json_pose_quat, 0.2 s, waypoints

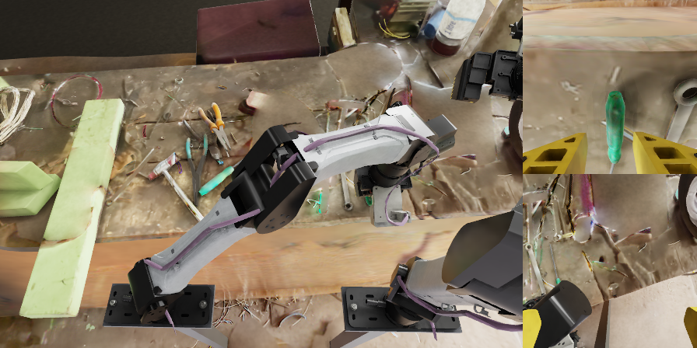R 257 -342 301, 43 -11 -90, -25 -97 0, 94. L 243 -208 32, 14 1 -99, -7 100 0, 30. Camera -120 -2 710, 51 5 -86, 2 -100 -4
{"right": {"position": [0.257, -0.342, 0.301], "rotation": [0.031, 0.966, -0.122, 0.225], "gripper": 0.094}, "left": {"position": [0.243, -0.208, 0.032], "rotation": [0.068, -0.037, 0.997, 0.001], "gripper": 0.030}}

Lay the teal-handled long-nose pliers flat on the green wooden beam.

{"right": {"rotation": [0.031, 0.966, -0.121, 0.225]}, "left": {"position": [0.239, -0.190, 0.062], "rotation": [0.067, -0.101, 0.993, 0.002]}}
